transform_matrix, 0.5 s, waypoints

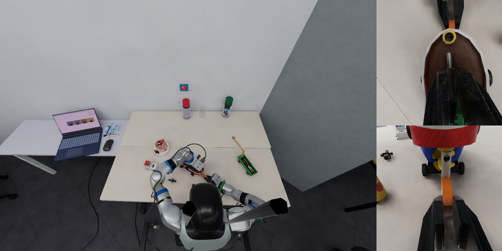R 268 -42 23, 56 78 -27, 81 -58 -1, 10. L 307 14 109, -6 -42 -90, -75 62 -24, 9. Camera -72 47 1008, 63 2 -78, 0 -100 -3
right matrix: 0.169 0.813 0.557 0.268 0.215 -0.582 0.784 -0.042 0.962 -0.013 -0.273 0.023; gripper: 0.010
left matrix: -0.658 -0.750 -0.062 0.307 -0.663 0.617 -0.423 0.014 0.355 -0.237 -0.904 0.109; gripper: 0.009

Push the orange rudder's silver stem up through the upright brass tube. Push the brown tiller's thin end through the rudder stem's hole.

right matrix: 0.169 0.811 0.560 0.267 0.215 -0.585 0.782 -0.041 0.962 -0.011 -0.273 0.027; gripper: 0.000
left matrix: -0.660 -0.749 -0.062 0.307 -0.662 0.619 -0.423 0.014 0.356 -0.238 -0.904 0.109; gripper: 0.000
